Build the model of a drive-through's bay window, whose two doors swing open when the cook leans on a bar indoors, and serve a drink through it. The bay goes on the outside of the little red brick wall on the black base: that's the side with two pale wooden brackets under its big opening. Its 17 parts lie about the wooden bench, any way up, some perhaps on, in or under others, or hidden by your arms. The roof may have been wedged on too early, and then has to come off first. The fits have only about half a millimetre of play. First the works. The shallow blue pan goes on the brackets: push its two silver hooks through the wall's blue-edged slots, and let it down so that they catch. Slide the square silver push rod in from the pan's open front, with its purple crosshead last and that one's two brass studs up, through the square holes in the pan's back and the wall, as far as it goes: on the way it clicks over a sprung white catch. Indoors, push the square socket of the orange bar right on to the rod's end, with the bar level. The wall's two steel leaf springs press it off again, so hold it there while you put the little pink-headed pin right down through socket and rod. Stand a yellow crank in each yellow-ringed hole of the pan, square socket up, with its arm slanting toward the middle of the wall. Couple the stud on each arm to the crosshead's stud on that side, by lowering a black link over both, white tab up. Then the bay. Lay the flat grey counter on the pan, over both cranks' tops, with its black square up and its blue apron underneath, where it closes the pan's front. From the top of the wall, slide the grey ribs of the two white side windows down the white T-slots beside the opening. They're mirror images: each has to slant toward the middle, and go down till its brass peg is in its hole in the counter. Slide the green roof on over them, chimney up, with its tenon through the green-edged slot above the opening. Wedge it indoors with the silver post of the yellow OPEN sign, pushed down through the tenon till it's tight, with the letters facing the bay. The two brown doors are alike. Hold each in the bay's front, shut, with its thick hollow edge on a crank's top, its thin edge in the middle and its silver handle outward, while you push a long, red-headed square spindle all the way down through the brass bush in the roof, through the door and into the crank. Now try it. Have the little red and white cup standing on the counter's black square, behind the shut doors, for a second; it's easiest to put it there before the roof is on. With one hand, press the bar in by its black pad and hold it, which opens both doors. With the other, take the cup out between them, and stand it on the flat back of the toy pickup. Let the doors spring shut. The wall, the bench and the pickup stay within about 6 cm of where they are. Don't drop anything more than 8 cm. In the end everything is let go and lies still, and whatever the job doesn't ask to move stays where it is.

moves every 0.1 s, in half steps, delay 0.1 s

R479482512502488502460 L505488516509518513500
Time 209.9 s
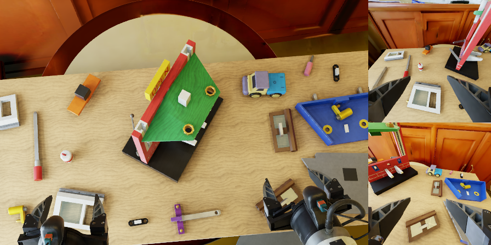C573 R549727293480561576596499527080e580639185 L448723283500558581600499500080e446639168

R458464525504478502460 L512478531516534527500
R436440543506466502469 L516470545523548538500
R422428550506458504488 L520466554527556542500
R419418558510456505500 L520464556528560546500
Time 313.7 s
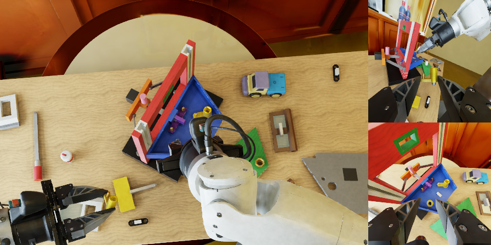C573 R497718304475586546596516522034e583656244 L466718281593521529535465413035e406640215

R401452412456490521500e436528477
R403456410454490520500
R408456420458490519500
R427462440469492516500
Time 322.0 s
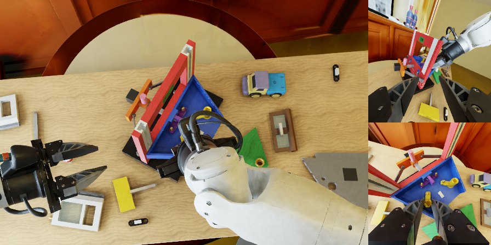C573 R501729309481586547593500538016e583655249 L461713299592523532538465414044e407642223

R500500498500500500514
R500500500500500500509
R502500500500500500505
hold
hold
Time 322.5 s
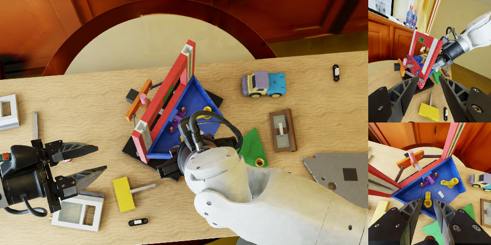C573 R501729309481586547593500538023e583655249 L461713299592523532538465414044e407642223

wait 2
R502490494
R503482488
R506474480500496500500
R504470472500490500500
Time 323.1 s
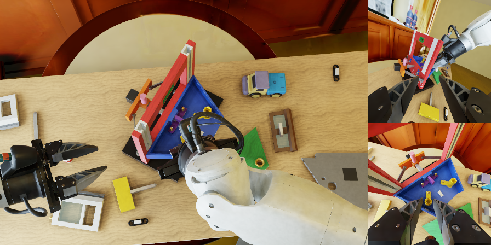C573 R501726307480586547592501539023e585654249 L461713299592523532538465414044e407642223

R491488459500466498500
R478510446498442496500
R472524448500428496500
R468528453502420496500
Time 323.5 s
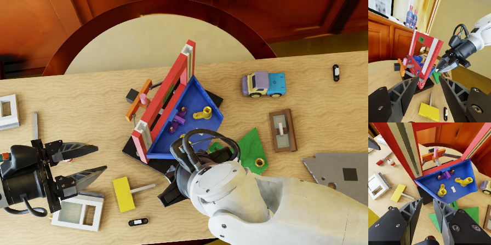C573 R495726295463586534571502571023e589649254 L461713299592523532538465414044e407642223

R468534453502418494500
R463532459504420496500
R459530461506424500500
R455528462506426502500
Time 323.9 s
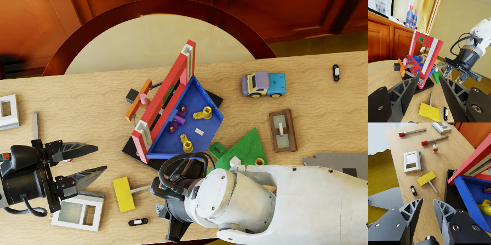C573 R487734280451587508518501598023e588644267 L461713299592523532538465414044e407642223

R460522473506440500500
R465516483506454502500e455498533
R477506492502476502500e475502512
R492504499
